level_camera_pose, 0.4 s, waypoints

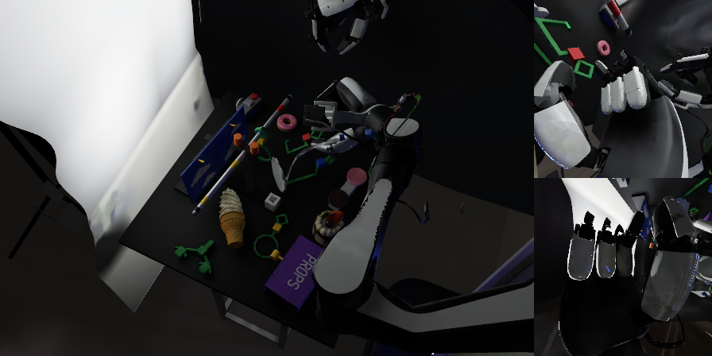R 148 629 734, -12 82 -56, 98 1 -19, 16, tips 36 92 69, 38 50 74, 22 74 7, 37 72 -7, 50 71 -23. L 105 696 551, -47 88 -1, -2 0 100, 30, tips 24 -98 78, 24 -42 80, 19 -76 9, 34 -74 0, 49 -77 -18. Camera 832, 0 84 54, 100 0 0
R537657434488582444598501481016t500500500i500500500m500500500r500500500l500500500 L526674388453588499498500600030t500500500i500500500m500500500r500500500l500500500

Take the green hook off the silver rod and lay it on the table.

R537657434488582443598501481021i500501500 L538692408432573503505500600015
